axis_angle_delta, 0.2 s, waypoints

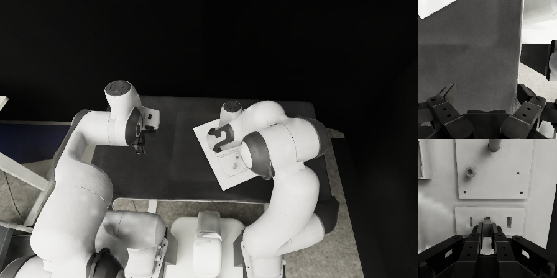R 470 -95 51, 1 0 -100, -43 90 0, 11. L 329 243 318, 1 0 -100, -100 0 -1, 85. Camera -122 -15 1177, 48 1 -88, 3 -100 1

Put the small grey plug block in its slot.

right position: -0.1 0.0 -0.2; rotation: -0.87 -0.32 0.38 0.3; gripper: 0.0
